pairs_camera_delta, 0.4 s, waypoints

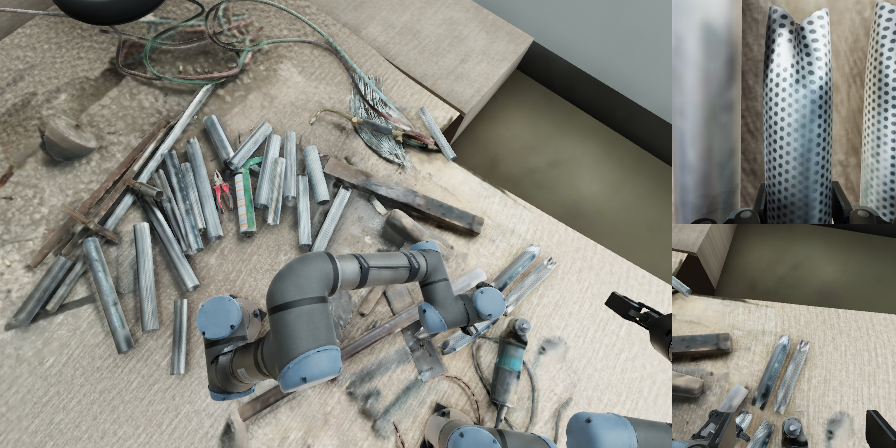R 552 152 701, 22 -16 96, 89 43 -14, 87. L 360 287 1187, 0 33 94, 53 80 -28, 45. Camera 1258, 0 -33 -95

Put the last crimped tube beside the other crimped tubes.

L: position x=+0 y=+2 z=+5 rotation rx=+0.3 ry=+0.1 rz=-0.1 grip=+11
